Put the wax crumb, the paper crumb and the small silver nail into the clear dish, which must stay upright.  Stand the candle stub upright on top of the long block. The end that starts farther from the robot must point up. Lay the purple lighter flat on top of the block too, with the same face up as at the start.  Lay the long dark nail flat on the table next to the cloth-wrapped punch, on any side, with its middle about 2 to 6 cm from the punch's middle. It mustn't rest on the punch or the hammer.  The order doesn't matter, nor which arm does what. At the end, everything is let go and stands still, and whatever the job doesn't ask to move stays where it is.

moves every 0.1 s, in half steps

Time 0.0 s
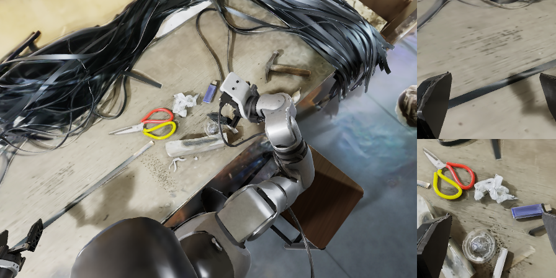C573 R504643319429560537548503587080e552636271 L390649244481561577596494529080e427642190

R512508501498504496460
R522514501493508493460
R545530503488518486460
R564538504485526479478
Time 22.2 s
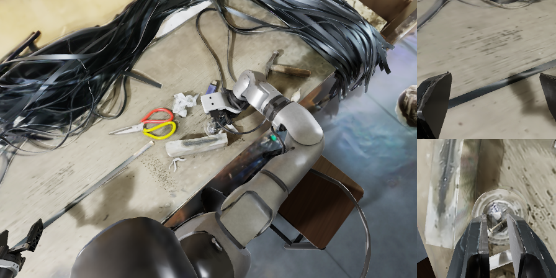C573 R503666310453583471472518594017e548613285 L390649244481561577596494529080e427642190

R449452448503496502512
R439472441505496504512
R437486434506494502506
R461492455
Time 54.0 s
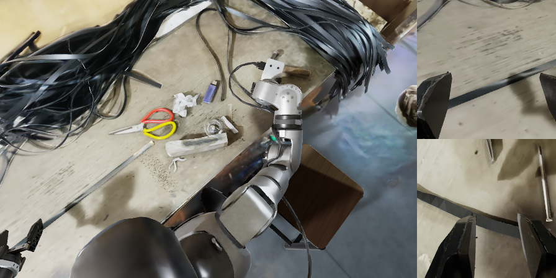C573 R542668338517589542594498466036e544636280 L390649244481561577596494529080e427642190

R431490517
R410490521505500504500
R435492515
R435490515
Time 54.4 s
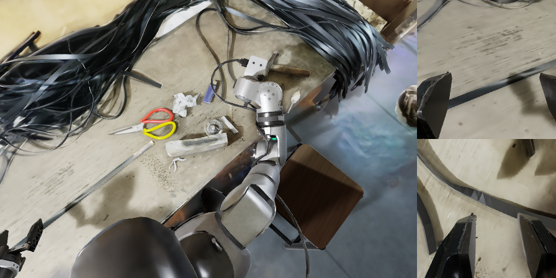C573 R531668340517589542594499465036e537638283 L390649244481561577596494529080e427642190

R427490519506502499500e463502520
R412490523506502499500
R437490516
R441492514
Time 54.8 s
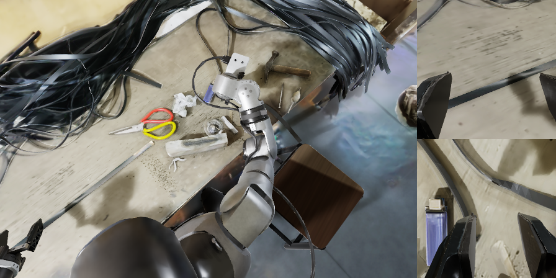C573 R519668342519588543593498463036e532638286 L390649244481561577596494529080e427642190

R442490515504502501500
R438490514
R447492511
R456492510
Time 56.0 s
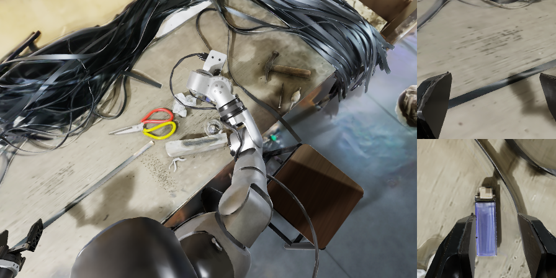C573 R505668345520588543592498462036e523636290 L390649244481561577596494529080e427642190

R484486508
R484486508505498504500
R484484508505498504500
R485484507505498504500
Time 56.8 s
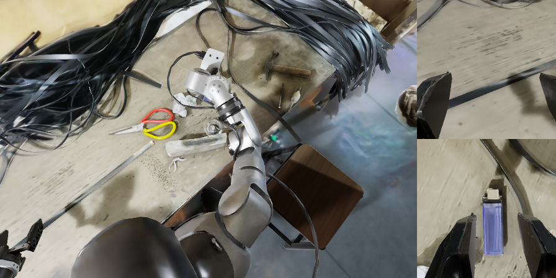C573 R503667346519587545593499462036e523635291 L390649244481561577596494529080e427642190

hold
hold
hold
R500512500500500500506
R497524500500500500506
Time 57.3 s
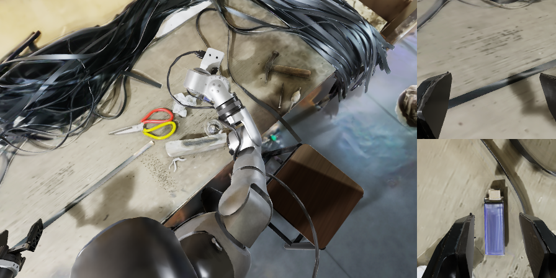C573 R503667346518587545593500463040e523635291 L390649244481561577596494529080e427642190

R496542499
R497558498
R500550497
R503538500e488518489
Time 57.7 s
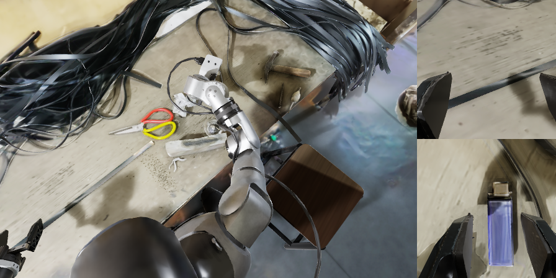C573 R502675346518587545593500463041e522637289 L390649244481561577596494529080e427642190

R503524500e487514491
R504516498
R507506500
R502506497
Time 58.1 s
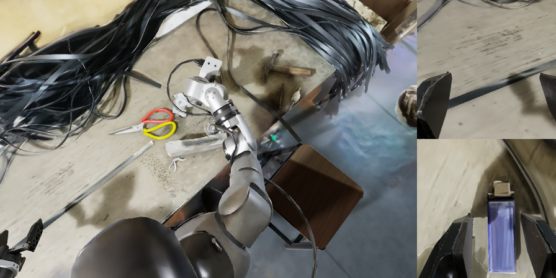C573 R502676346518587546593500462041e520639289 L390649244481561577596494529080e427642190

R501506496498500499460
R502506497498500499460
R501504498498500499474
R500504497498500499477
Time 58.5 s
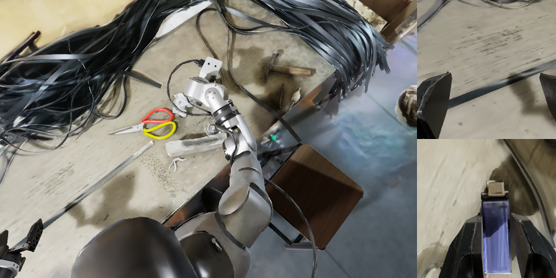C573 R502677346519587545593500462024e520639289 L390649244481561577596494529080e427642190

R500504497498500499477
R500502497500500500477
R500482497
R500460497
R497444500
R495432506
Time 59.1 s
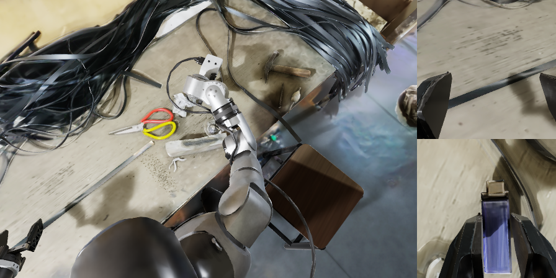C573 R503671345520587544592498462024e520638289 L390649244481561577596494529080e427642190

R495450506
R496474502
R493490500
R496490502
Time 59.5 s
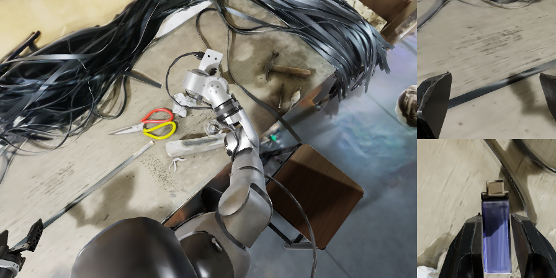C573 R502668345520587545593499462024e521636291 L390649244481561577596494529080e427642190

R498492503
R499492504
R499494502
R499496502
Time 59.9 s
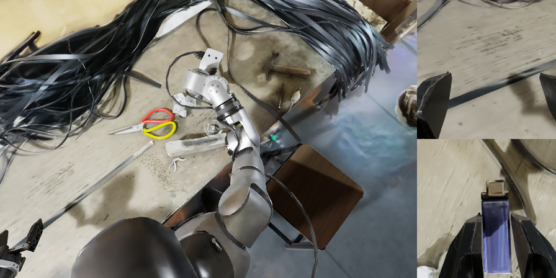C573 R502667346519587545593499462024e522635291 L390649244481561577596494529080e427642190

R499496502
hold
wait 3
R494500498500494500490
R491498496500488500490
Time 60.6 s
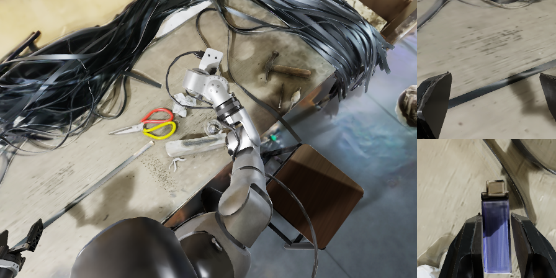C573 R502667346518587546593500463024e522635291 L390649244481561577596494529080e427642190

R480498490500474500490
R475498484500466500490
R468500479498458499490e497512493
R464498479498454499490e495512494
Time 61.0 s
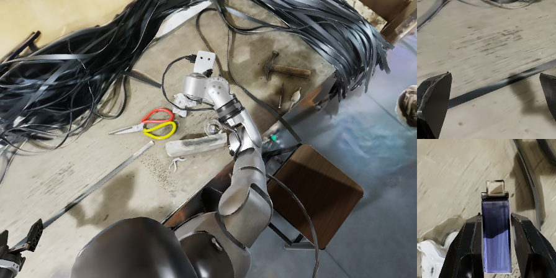C573 R497666343508587548599500483024e523636290 L390649244481561577596494529080e427642190

R465498480500454500490
R468494479501454498490
R467498474500452500490
R468498472498452499490
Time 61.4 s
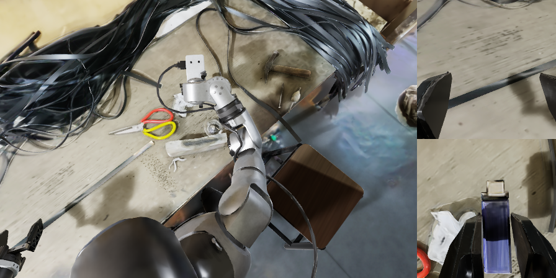C573 R491665340495587549599499511024e523636290 L390649244481561577596494529080e427642190

R471500469497452500490
R471500464497452500490
R473498463499452502490
R474498464499452502490
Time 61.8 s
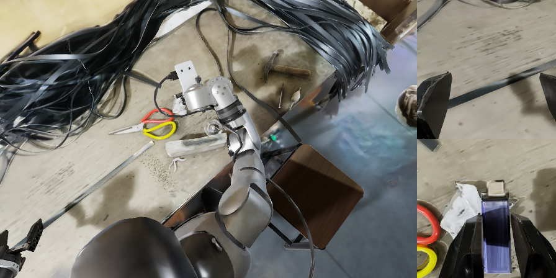C573 R486664334481587545592499539024e523636290 L390649244481561577596494529080e427642190

R477494466499452502490
R477492464497452500490
R478496455498452499490
R478504445496452499490
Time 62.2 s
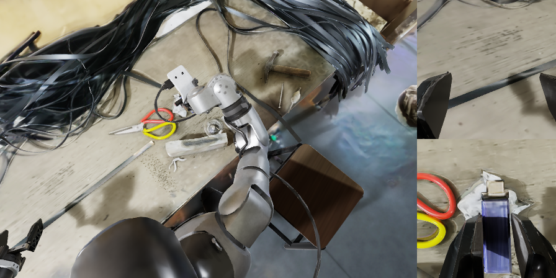C573 R482662328469587539577499563024e527633291 L390649244481561577596494529080e427642190

R482502443496452499490e529482501
R487500446496454499490e526480502
R492500450500454497490
R487504446497454500490
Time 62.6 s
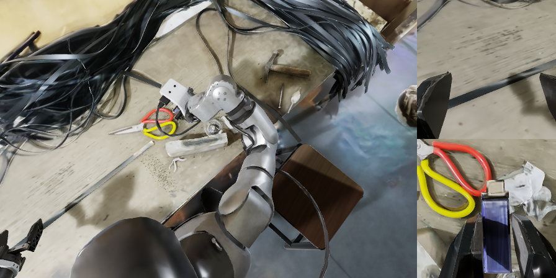C573 R479661318458587526555501584024e531629291 L390649244481561577596494529080e427642190

R495502449498456499490
R496502450500456497490
R499502447500456497490
R502504447500458500490
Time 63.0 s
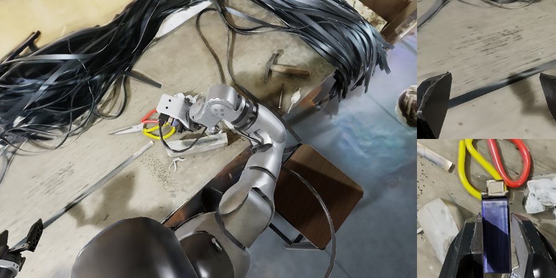C573 R478661308453587513528501596024e535626291 L390649244481561577596494529080e427642190

R502504447500458500490e536464494
R498500449502460501490e534458495
R496502465499472502490
R493506468498476503490
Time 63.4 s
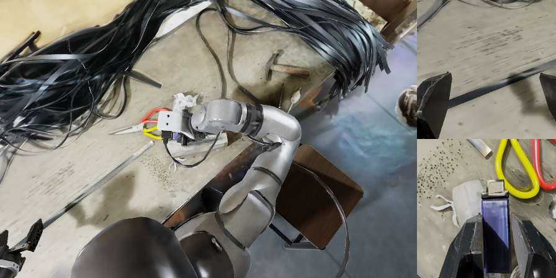C573 R478661299452587502506501600024e540620291 L390649244481561577596494529080e427642190

R498506476499480502490
R499504477500480503490
R499504484500488503490e510484497
R500508493502492501490e507488497
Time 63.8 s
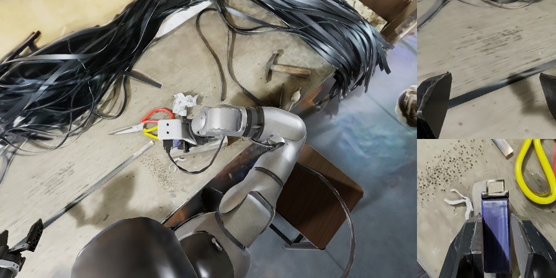C573 R479662295451587496494501600024e541618290 L390649244481561577596494529080e427642190

R499512494499496502490
R496514495499496502490
R497512500502496501490
R499514502
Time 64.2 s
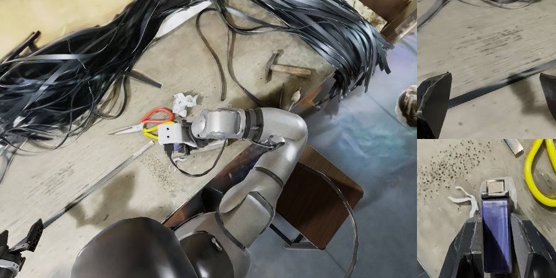C573 R478664293452587494489501599024e542617290 L390649244481561577596494529080e427642190

R499514504
R498510506
R498504506
R499504504
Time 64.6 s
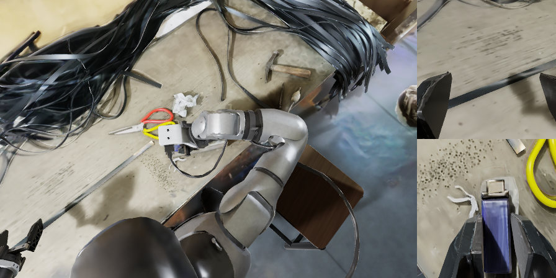C573 R478665293451587494488500599024e542618290 L390649244481561577596494529080e427642190

R499502504
R499502504
R499504504
R501504506
R502504504
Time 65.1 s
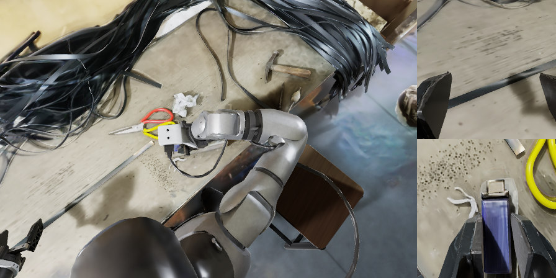C573 R478665293451587494489501599024e542618290 L390649244481561577596494529080e427642190

R502502504
hold
hold
hold
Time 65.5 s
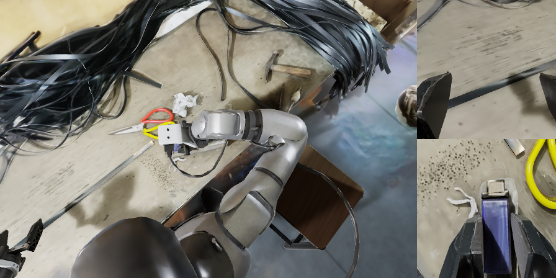C573 R478665293451587494489501599024e542618290 L390649244481561577596494529080e427642190

R502502501500502500517
R502502501500502500517
R500500500500500500513
hold
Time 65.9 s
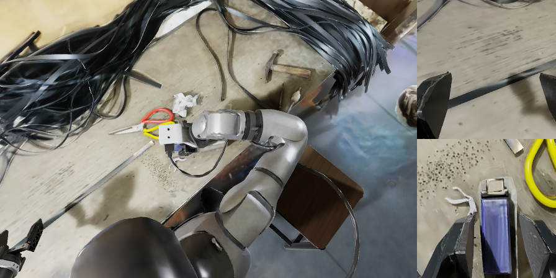C573 R478665294451587494490501599039e542618290 L390649244481561577596494529080e427642190

hold
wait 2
R502478501498502499500
R503458502
R517452507495514496485
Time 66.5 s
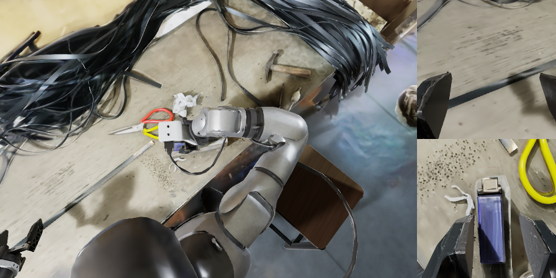C573 R479662295452588496492501600036e542616290 L390649244481561577596494529080e427642190

R531460512491524491485
R544474517487532488492
R554486522485538487500e521454485
R554492524488540486500e523450482
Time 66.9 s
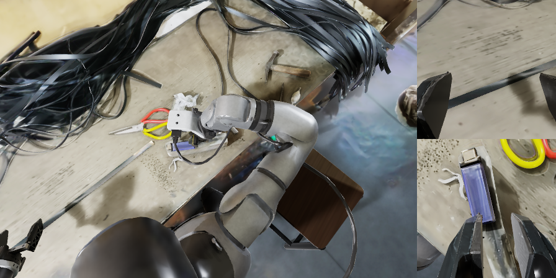C573 R489659299461592499512506599025e544610289 L390649244481561577596494529080e427642190

R551494522487540488500
R548500520484540488500
R552502523485542487500
R553502526487542488500
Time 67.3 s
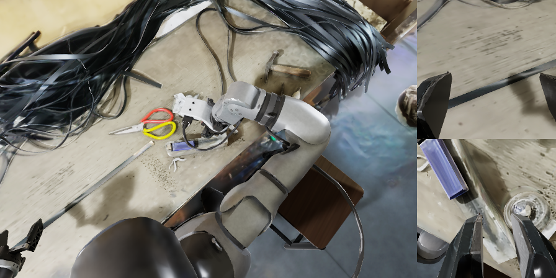C573 R499659303470596501537511592025e547604286 L390649244481561577596494529080e427642190

R557506524486544485500
R556506525486542485500
R550506524488540486500
R537504517491528491500e497484498
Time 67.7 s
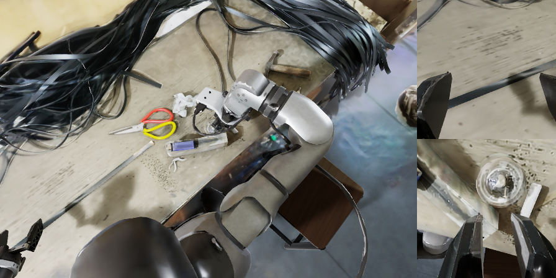C573 R509661308480598500559512580025e547603286 L390649244481561577596494529080e427642190

R529502514493524493500e497484498
R527502514495522494500
R525504510492522494500
R524504508492518494500
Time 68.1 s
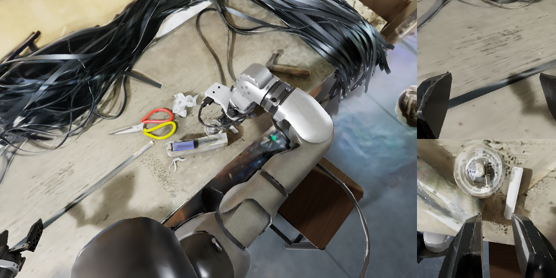C573 R514662310486599498569511572025e546601286 L390649244481561577596494529080e427642190

R514500508495514496500
R514500508497514498500
R513500507497512498500
R511500505497512498500
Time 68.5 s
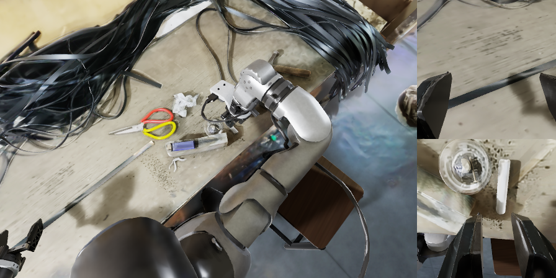C573 R517662311489599497574510566025e546602286 L390649244481561577596494529080e427642190

R511500508497512498500
R505500504497508500500e497490500
Re498488499
hold
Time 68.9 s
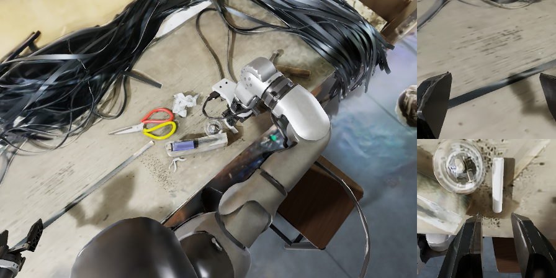C573 R518663311490599496576511564025e545601287 L390649244481561577596494529080e427642190

hold
R499496504
R498494506
R498496503
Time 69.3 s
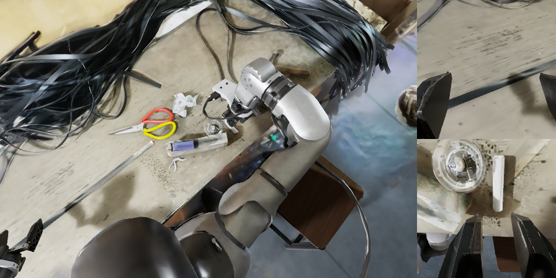C573 R518663311490599495577511563025e545601287 L390649244481561577596494529080e427642190

R498498503
hold
hold
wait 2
R500518497
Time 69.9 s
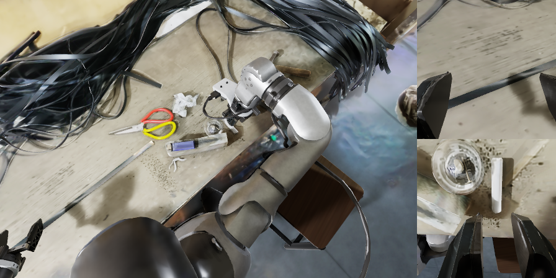C573 R518663312489599496577511563025e545601287 L390649244481561577596494529080e427642190

R500538497
R500562497
R498574499502496501500
R500550503
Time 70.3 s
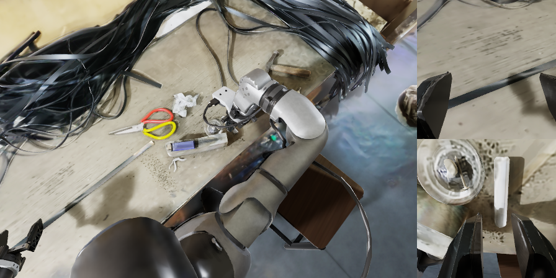C573 R518672311488599495577513563025e546605287 L390649244481561577596494529080e427642190

R501532506
R500524503
R503522500
R504514501
